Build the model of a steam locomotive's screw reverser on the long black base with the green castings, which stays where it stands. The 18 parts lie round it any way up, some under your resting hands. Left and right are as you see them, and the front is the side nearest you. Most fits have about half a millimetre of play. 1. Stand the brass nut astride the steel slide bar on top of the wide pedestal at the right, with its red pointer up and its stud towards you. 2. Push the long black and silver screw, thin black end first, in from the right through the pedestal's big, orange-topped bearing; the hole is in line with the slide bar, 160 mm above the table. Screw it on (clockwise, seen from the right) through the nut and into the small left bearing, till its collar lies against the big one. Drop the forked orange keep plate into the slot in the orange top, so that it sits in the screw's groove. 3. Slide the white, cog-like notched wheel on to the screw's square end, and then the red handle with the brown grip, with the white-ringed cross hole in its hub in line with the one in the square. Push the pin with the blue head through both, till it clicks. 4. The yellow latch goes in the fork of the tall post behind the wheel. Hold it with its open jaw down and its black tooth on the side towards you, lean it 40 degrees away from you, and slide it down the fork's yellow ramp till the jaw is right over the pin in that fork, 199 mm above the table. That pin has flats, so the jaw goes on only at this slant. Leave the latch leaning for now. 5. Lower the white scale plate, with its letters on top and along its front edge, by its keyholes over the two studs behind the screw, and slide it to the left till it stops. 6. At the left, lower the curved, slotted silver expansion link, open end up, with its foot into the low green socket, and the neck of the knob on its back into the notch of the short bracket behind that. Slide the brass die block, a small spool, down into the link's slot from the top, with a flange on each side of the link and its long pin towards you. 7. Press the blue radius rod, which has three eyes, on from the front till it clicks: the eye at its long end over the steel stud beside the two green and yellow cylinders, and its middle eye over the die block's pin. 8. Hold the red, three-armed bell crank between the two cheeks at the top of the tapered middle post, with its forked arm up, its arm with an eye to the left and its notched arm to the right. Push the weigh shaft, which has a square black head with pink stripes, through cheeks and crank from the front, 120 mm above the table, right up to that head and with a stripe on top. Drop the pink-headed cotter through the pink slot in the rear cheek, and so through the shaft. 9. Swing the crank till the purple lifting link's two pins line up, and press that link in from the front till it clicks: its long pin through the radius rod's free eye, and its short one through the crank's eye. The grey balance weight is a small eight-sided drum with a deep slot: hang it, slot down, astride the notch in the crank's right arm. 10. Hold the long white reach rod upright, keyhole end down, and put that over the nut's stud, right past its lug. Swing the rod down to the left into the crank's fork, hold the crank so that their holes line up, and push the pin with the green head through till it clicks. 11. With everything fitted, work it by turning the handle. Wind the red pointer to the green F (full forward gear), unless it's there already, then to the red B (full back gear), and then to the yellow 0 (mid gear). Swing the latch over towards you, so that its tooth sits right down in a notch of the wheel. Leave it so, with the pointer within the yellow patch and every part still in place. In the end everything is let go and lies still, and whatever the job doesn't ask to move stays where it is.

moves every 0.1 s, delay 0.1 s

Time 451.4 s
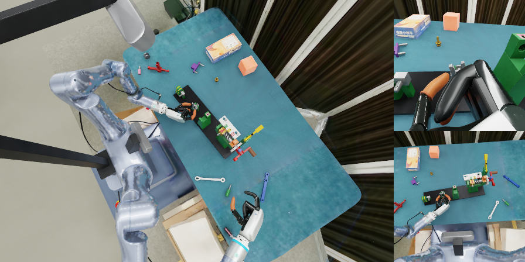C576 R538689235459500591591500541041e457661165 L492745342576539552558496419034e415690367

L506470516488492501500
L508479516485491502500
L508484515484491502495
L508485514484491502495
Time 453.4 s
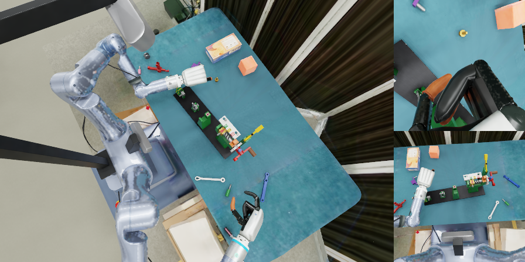C576 R538689235459500591591500541041e457661165 L509725371543590508590457508023e416670381

L509506514484491502500e506491502
L508507515484491502500e507491502
L508508515484491502500
L508510515484491502500
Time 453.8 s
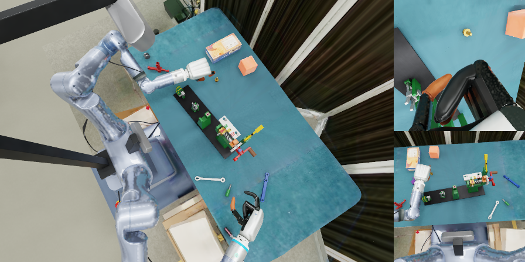C576 R538689235459500591591500541041e457661165 L512727376540591491588464530023e418667381

L509511515484491502500
L509512515484491502500
L509513515484491501500
L509514514484491501500
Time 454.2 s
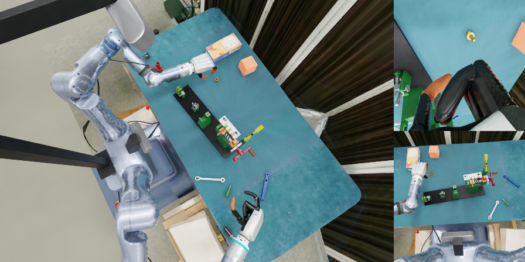C576 R538689235459500591591500541041e457661165 L516732382540588475584476549023e419665382

L508516514484491502500
L509517513483491502500
L509521514483491502500
L510524514483491502500
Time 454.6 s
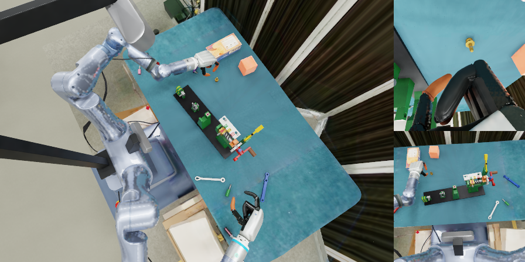C576 R538689235459500591591500541041e457661165 L519739389542582460577492564023e422665381

L510526510489494501500
L509524506494497500500
L507522502496499500500
L506517502
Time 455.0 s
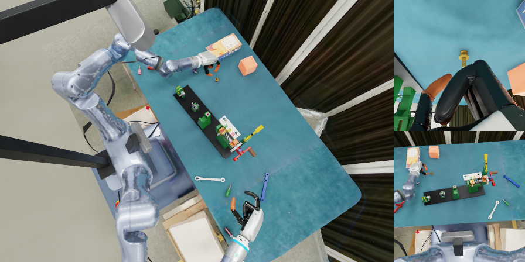C576 R538689235459500591591500541041e457661165 L523749394545576453571502570023e426669378

L505513501499499500500
L504510498
L504508496
L504508495
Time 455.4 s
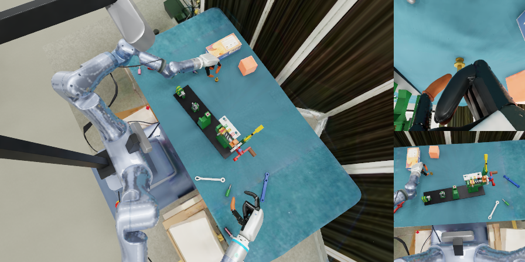C576 R538689235459500591591500541041e457661165 L525753394545575452570503571023e428672375

L504507496
L503507496
L503507496
L503506496
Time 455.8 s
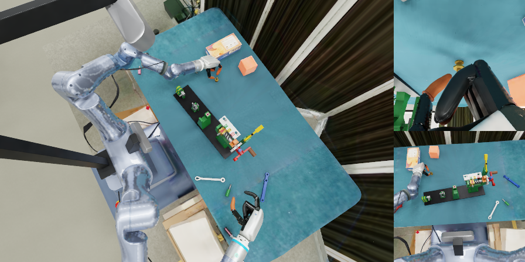C576 R538689235459500591591500541041e457661165 L526756393545575452570503571023e430674373

L502503497
L501501498
hold
hold
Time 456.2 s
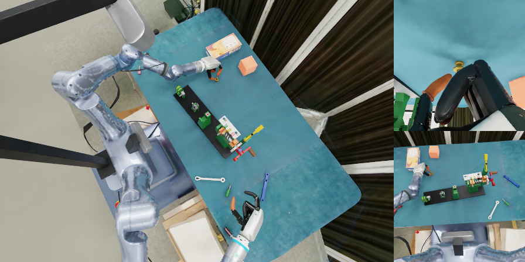C576 R538689235459500591591500541041e457661165 L527757392545575452570503571023e430675372

L500502499499502500500
L501502498499504500500
L500502499500504500500
L500502501500503500500
L500502501499503500500
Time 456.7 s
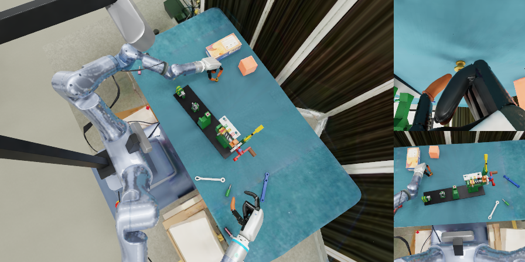C576 R538689235459500591591500541041e457661165 L527757391543575449574503567023e430676372

L501502499499504500500
L501503499
L500504499
L501505497
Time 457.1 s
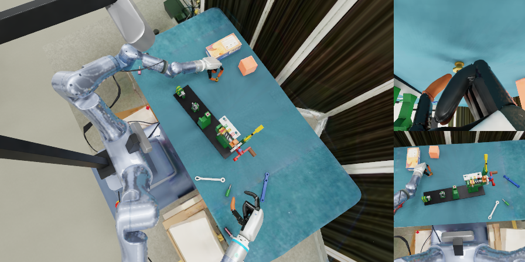C576 R538689235459500591591500541041e457661165 L528758391541575447576504564023e430676372

L502504497
L501503497
L500501498
hold
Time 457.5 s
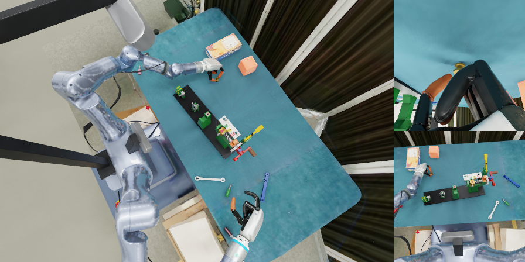C576 R538689235459500591591500541041e457661165 L528759391541574447576504564023e431677371

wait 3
L500502500500500501490
L500503500500500501490
L501502499500500500488
L500502498500500500491
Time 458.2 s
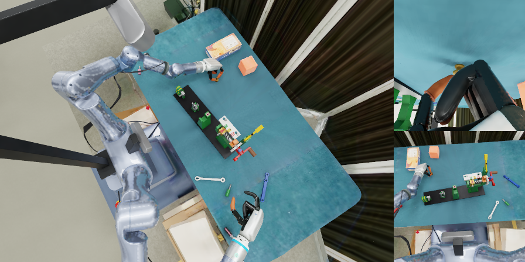C576 R538689235459500591591500541041e457661165 L528760391540575447576504565010e431677370

hold
hold
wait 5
L500489499
L499478498
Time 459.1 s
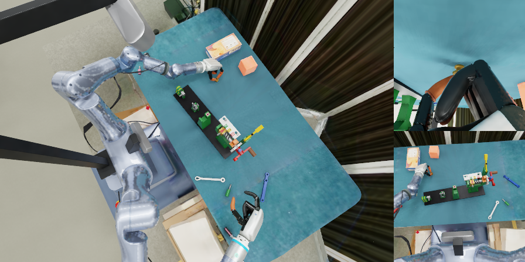C576 R538689235459500591591500541041e457661165 L528759390540575447576505564008e431676371

L494473496505503499497
L489475491510506498497
L488484488513509498498
L489490492516510498498
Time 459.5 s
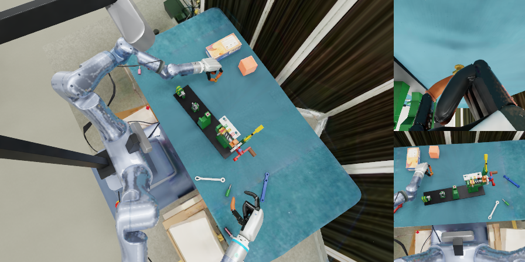C576 R538689235459500591591500541041e457661165 L525751385537579451581498559008e426672376

L489493491516510498498
L490493490515510498498
L490494489515510498498
L490494489515511498498
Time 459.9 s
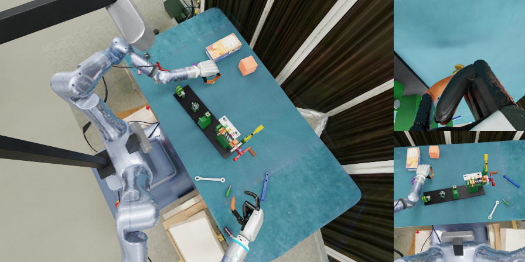C576 R538689235459500591591500541041e457661165 L521748381533587464589484544008e421673378

L490494488515511498498
L490494489516510498498
L490494490515510498498
L490494488515511498498
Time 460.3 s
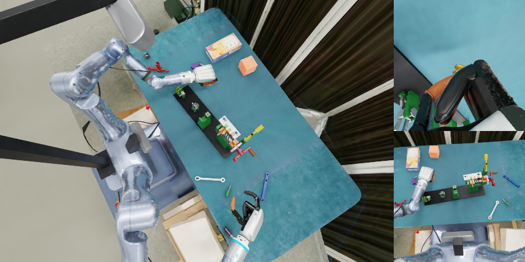C576 R538689235459500591591500541041e457661165 L516746375531593480593474524008e417675378

L490493489516511498498
L491493490515510498498
L490493490515510498498
L490493490515511498498
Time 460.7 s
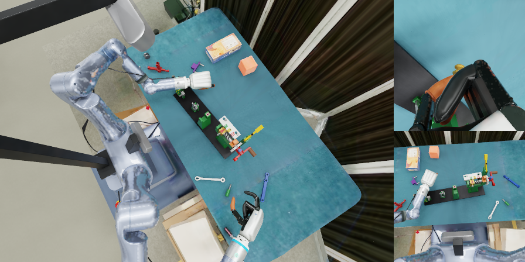C576 R538689235459500591591500541041e457661165 L512744370531595495595469503008e414675379

L490494490515511498498
L490494490515511498498
L490493489515511498498
L490493490516510497498
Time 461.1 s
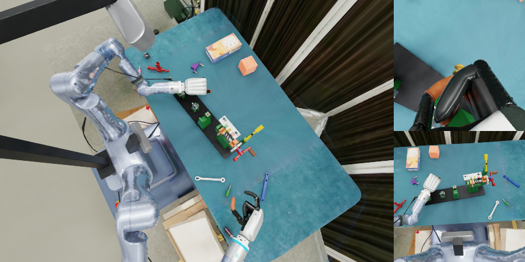C576 R538689235459500591591500541041e457661165 L508742364534593511593468480008e412675379

L490493490515510497498
L490494489514511498498e504493503
L490494489515511498498e505492503
L491493489516511498498
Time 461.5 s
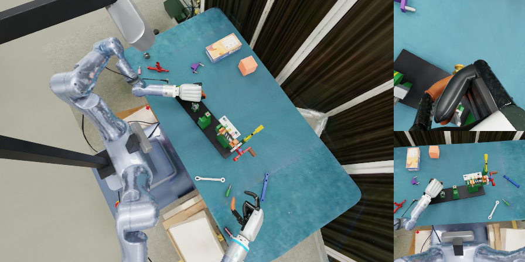C576 R538689235459500591591500541041e457661165 L503740359540588525587472459008e412673380

L491493488515511498498
L491493489515511498498
L491493489515510498498
L491493489515510498498
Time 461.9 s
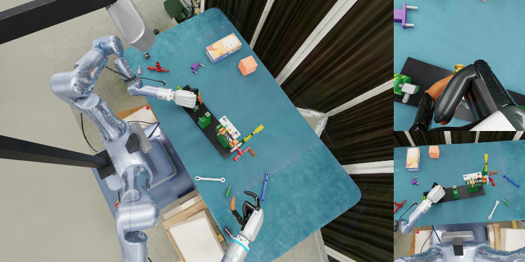C576 R538689235459500591591500541041e457661165 L499738354547580537578482441008e413671381

L490494488514511498498
L490494489514511498498
L490494488513510499498
L491495488510507499498
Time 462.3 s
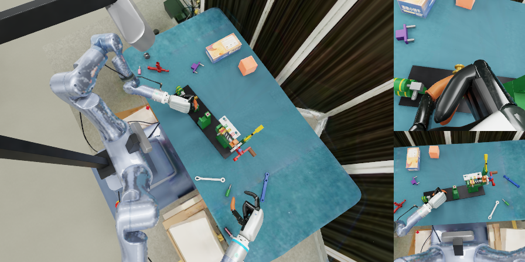C576 R538689235459500591591500541041e457661165 L495736349556570545568494427008e413669382

L492497490508505499498
L495498495504503500498
L497503498
L498505500501501499498
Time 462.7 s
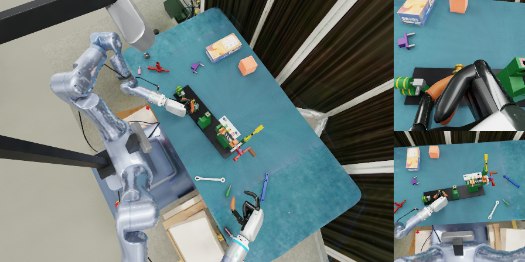C576 R538689235459500591591500541041e457661165 L492735345559565548563500422008e413668382

L498506499
L499506498
L499506498
L498506498501500500498
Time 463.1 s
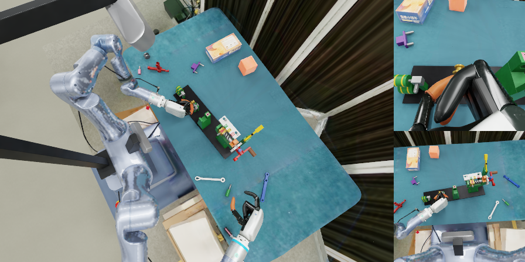C576 R538689235459500591591500541041e457661165 L491738344560564547562500422008e412670381

L499503500
hold
hold
hold
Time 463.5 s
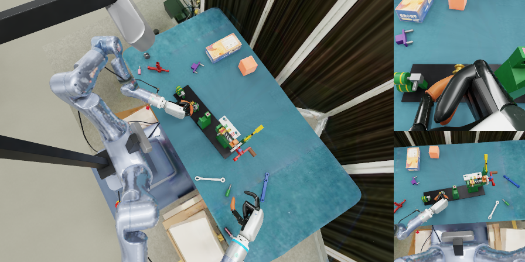C576 R538689235459500591591500541041e457661165 L491739344560564548562501421008e412672381

hold
L501502500
L502504498
L502504497
L502502499
L501502500
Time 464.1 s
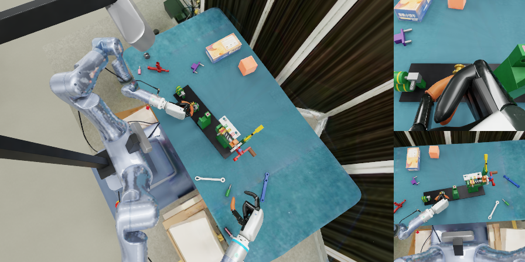C576 R538689235459500591591500541041e457661165 L491740343560564548562501421008e413673380

L501503500
L501503499
L501502499
L501503499
